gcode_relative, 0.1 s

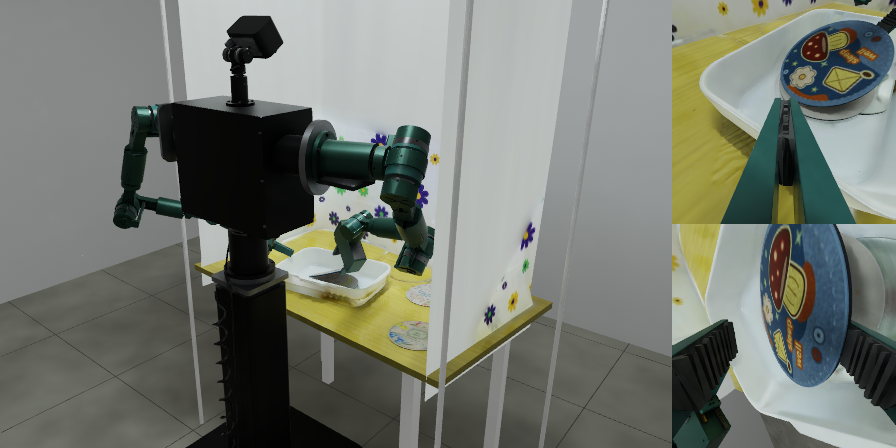R 427 86 106, 30 59 -75, -34 -67 -66, 68. L 397 297 97, 61 -62 -49, -72 -70 -1, 0. Camera -992 -1085 917, 72 60 -34, 64 -77 0

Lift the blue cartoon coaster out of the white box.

T1 G91 G1 X2.3 Y2.9 Z5.4 A0.2 B0.0 C0.0 S43.2
